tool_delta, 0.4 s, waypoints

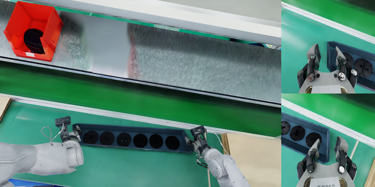R 389 923 307, -25 64 73, 95 0 32, 49. L -269 924 333, -25 60 76, 95 -1 32, 48. Camera 1016, 10 84 53, 99 -11 0

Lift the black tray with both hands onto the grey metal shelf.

R461501530500499499499 L462499529500500500499
